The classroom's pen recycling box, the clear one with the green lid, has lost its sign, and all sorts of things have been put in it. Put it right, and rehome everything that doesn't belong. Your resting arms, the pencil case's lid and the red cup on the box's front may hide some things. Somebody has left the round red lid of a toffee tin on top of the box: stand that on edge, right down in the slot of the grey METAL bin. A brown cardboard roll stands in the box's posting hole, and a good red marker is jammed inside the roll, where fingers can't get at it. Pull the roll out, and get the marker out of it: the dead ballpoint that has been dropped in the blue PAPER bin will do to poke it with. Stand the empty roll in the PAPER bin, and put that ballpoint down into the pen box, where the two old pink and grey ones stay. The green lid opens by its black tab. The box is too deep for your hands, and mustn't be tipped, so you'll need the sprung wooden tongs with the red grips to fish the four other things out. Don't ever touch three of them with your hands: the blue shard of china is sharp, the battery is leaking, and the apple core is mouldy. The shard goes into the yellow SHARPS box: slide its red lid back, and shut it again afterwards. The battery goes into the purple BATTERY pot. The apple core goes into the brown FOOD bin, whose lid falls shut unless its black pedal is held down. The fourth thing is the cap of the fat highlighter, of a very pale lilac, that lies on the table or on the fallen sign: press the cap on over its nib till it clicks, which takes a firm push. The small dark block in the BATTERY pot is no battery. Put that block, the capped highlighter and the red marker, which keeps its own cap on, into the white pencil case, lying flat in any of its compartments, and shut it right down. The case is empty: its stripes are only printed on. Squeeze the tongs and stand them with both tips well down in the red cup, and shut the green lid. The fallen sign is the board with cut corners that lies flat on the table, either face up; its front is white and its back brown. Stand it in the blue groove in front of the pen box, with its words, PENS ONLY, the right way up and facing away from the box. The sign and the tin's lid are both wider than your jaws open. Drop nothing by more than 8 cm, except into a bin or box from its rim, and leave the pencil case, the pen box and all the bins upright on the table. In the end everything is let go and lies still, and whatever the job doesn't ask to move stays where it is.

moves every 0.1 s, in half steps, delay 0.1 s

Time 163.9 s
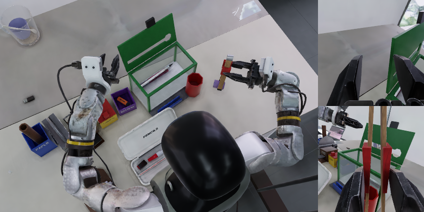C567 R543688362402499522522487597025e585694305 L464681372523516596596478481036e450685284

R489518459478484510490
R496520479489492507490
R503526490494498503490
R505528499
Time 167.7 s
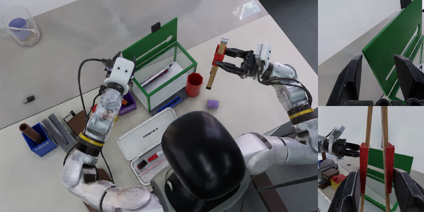C567 R534669363404494528529498596034e593680305 L477681372521518596592528474037e449682286

R454540531497504510500 L519506483507508527500
R475536520495504504500 L521508480507508532500
R492520509 L525508477508510537500
R500506504 L527512474508510542500
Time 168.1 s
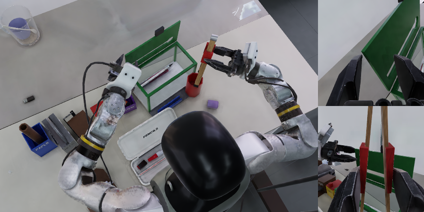C567 R528673367405489530530501596034e590684309 L479682369521517596585545473037e448681284

R500502504 L529516473509510544500
L531520474510512543500
L532522472510512543500
L531526474510512543500
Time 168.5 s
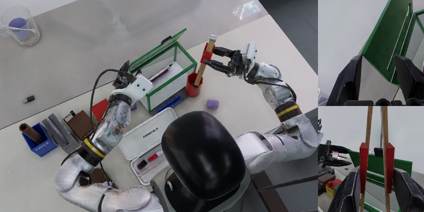C567 R528674367405489530530501595034e590685309 L483685364522518596568567472037e446679283

L521526475511508545500
L510532478511504545500
L510536478511504545500
L507536481510504543500
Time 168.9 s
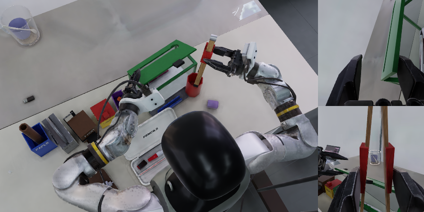C567 R528674367405489530530501595034e589685309 L488690359525518595546584472037e446678282

L505536484509504540500
L502528489508502530500
L499522495508500523500
L485510489505500512500
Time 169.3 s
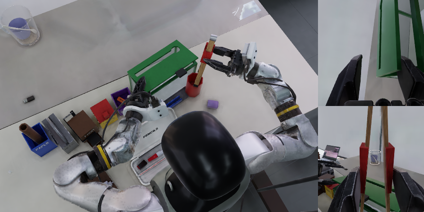C567 R528674367405489530530501595034e589685310 L490695356524519595526593475037e445677282

L474504485503498506500
L479500485
L484500488
L484500488
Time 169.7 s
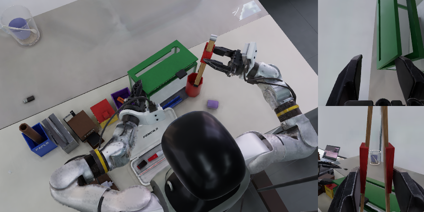C567 R528674367405489530530501595034e589685310 L487696354523519595523594476037e444676280

L482500487
L483500490
L484500491501500498500
L484500491
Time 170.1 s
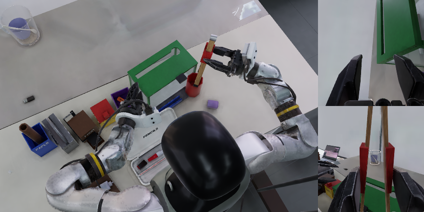C567 R528674367405489530530501595034e589685310 L484696352523519595522594476037e443675277

L486502492
L490502497
L494502499
L494502499
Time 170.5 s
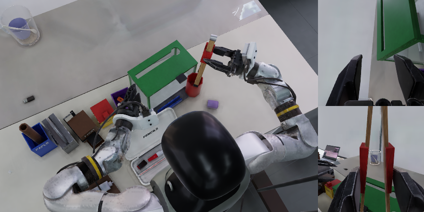C567 R528674367405489530530501595034e589685310 L483696351524519595523594476037e442674274

L494502499
L493502500
L493502500
L493502500
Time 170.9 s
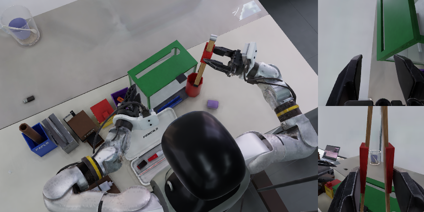C567 R528674367405489530530501595034e589685310 L483696351524519595523594476037e442674274

L495502501
L497502501
L497500501
hold
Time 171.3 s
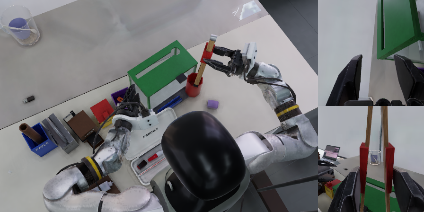C567 R528674367405489530530501595034e589685310 L482696351523518596523594476037e442674273

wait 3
R500500500500500500490 L481506477486500492512
L462512455471500486512
R500500500500500500470 L472508461474502485506
R497502505500500500473 L485508459473506482500
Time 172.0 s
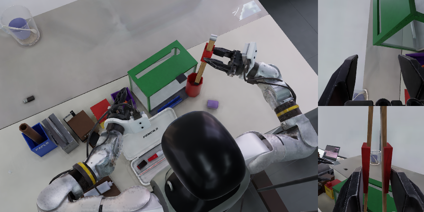C567 R528674367405489530530501595018e589685310 L475697346522528593527590467048e441669266

R492506509500500500483 L476516449469506482500
R493506508500500500483 L474514457474502485500
R494524506500500500483 L480516458475504483500
R495538504 L471522451470504480500
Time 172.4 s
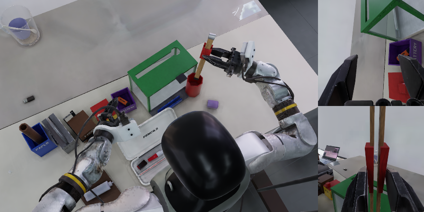C567 R527675369405488531531501595018e588686311 L472699338527540587533581452048e441663258

R496536502 L467520458474500485500
R497540501 L472522456475502483500
R498546499 L467530449472502481500
R498544499 L465530452472500484500
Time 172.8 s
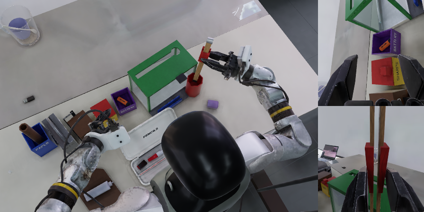C567 R527681370406488531531501595018e586689311 L466703330531551580538571441048e442659253

R499544497 L468536451473500482500
R498546496 L466542448472500484500
R497546498 L461542447472498484500
R497530498 L463540444472498484500
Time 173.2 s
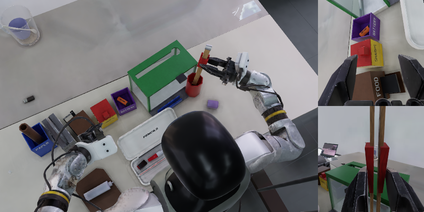C567 R527689370406488531531501595018e584693310 L460709321536561571542557429048e444658250

R498514496 L463544440471498483500
R498504496 L463542440471498486500
R498500496 L465538436471496486500
R498500496 L468536431470496485500
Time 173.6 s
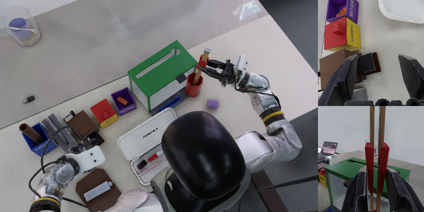C567 R527691370406489531531500595018e583694310 L454716311542569559545541420048e444658249

R498500496 L473532436473496487500
R498500496 L476524430473496487500
L485518426471496486500
L487514427473496487500
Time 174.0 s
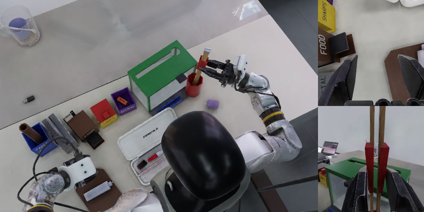C567 R527691369406489531531500595018e583694310 L451721299548575546546523415048e444659248

L488508454482496492500
L491504460485496494500
L494502459485494494500
L497502457485494494500
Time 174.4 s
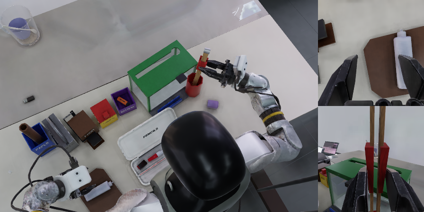C567 R527691369405489531531500595018e583694310 L450722291551577537546512412048e444658247

L496502463488494493500
L496502467490494494500
L494502474489494496500
L496502475490494497500
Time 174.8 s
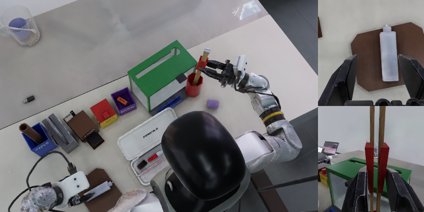C567 R527691369405489531531500595018e583694310 L450722286554578533547505412048e445658246

L496502475490494497500
L494502474490494497500
L494502478492494498500
L494502483494494499500
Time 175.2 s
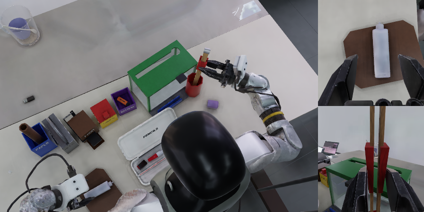C567 R527691369405489531531500595018e583694310 L450722283555578530547501412048e445657246

L495502488497494498500
L494502490497494498500
L494502490497494498500
L496502491497494498500
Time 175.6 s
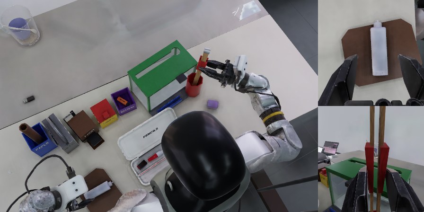C567 R527691369405489531531501595018e583694310 L450722282555578529547500412048e445657246

L497502494
L498500496
hold
hold
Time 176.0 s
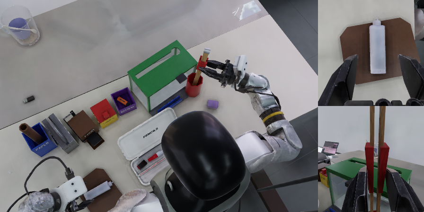C567 R527691369405489531531501595018e583694310 L449723282555578530549499413048e445657246

hold
R500500500500500500540
R500500500500500500540
R500500500500500500531
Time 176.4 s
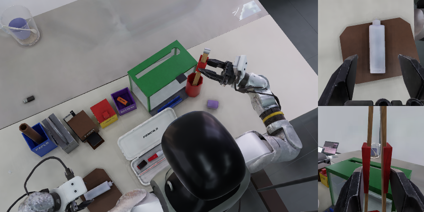C567 R527691369405489530531501595037e583694310 L449722281555578530549499413048e445657246

R500502500500500500511
hold
hold
hold
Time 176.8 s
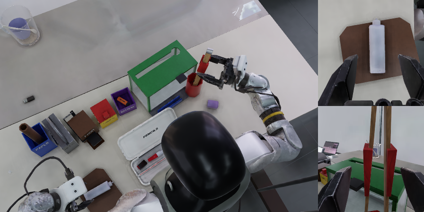C567 R527691369405489530531501595057e583694309 L449722281555578530549499413048e445657246

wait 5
R527504490
R555510481
R552504486
R544516488500500488500
R541536482494496474500
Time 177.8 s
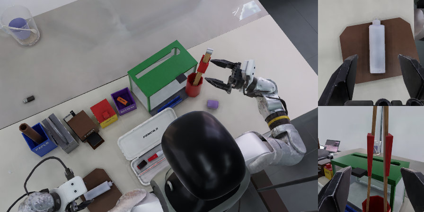C567 R533694366405490530530501595057e585693306 L449722281555578530549499413048e445657246

R540552479492494463500
R529554482492494458500
R523556484490494457500
R522558483490494457500
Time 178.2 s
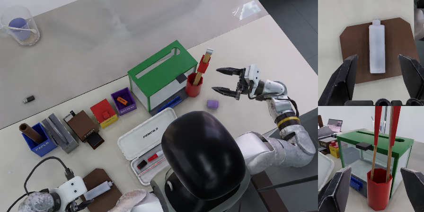C567 R540704362404516525525500597057e589688305 L449722281555578530549499413048e445657246

R520556482490492457500
R519560479490492457500
R518556481489494459500
R518550485490496466500
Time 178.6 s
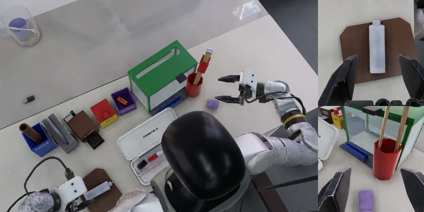C567 R542713358410538519520499598057e591684305 L449722281555578530549499413048e445657246

R516540488491496472500
R511526493494498483500
R511522493496498484500
R510520494496498486500
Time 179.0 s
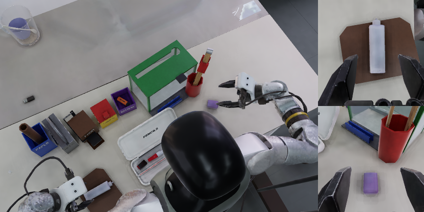C567 R544720356416552514517501599057e592681306 L449722281555578530549499413048e445657246

R511522493497498485500
R510520494496500486500
R510518494496500486500
R510518494496500486500
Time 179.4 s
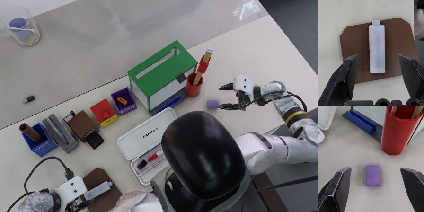C567 R545722355420558512516501599057e592680306 L449722281555578530549499413048e445657246

R510516494496500486500
R506512497496500491500
R505506499
R504504500
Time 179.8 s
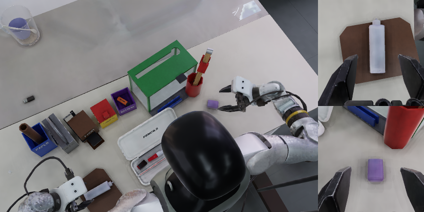C567 R546725354423563511515502599057e593679306 L449722281555578530549499413048e445657246

R505500503
R505500503
R505500503
R503500502
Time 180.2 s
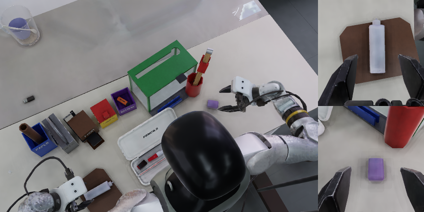C567 R546725354423563510515502599057e593679306 L449722281555578530549499413048e445657246

hold
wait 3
R494516503502500501489 L507518504
R488528505502500501489 L512530507
R487538502500498500494 L513538505
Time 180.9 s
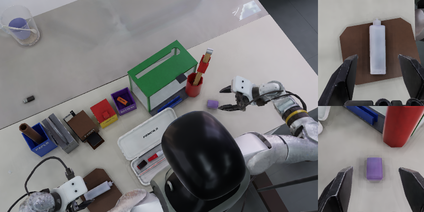C567 R546726355423563511516501599050e592680307 L450724282555578530549499413048e445657246

R493536496 L512530503
R493530496 L510526503
R491524495 L508522502
R490522497 L508520502
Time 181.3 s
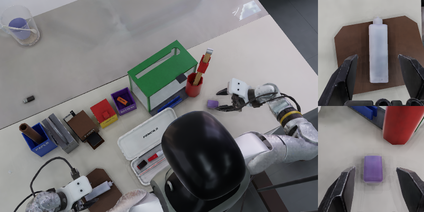C567 R544731356423563511516501599047e590684308 L452729283555578530549499413048e444660247

R490520497 L506518501
R490520497 L506518501
R490520497 L508518502
R492514498 L506514501
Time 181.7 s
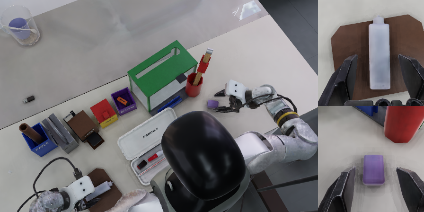C567 R543734356423563511516502599047e589686309 L452731283555578530549499413048e444662248

R496510495 L504508500
R496506495 L503506499
R496504495 L503504499
R496504495 L504504498
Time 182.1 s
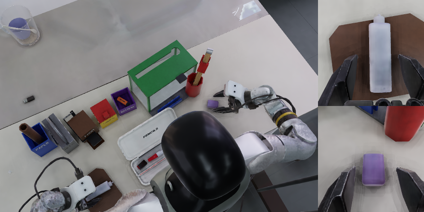C567 R543735356424564511516502599047e589686309 L453733284554578530549499413048e444663248

R495504497 L504502498
R495502497
hold
hold
